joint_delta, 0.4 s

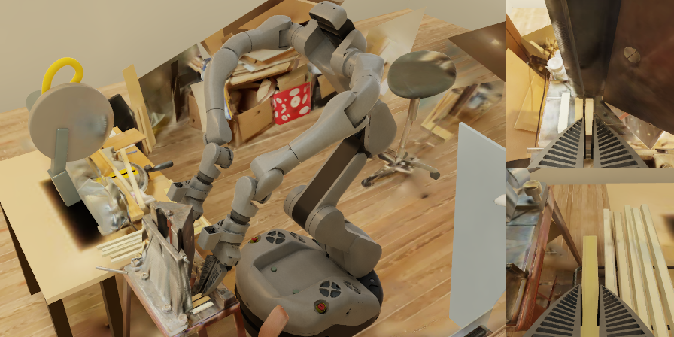R joints 39 1 -130 -67 154 4 -47, 683 39 100, 58 -2 -81, -3 -100 0, 22. L joints -52 45 134 -70 -129 29 16, 721 351 159, 50 0 -87, 1 -100 0, 9. Base. Camera 1204 1326 1320, -46 -69 -56, -83 55 0

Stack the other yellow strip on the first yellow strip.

R554432476394464491547489 L496504500487499496512515 B500500500
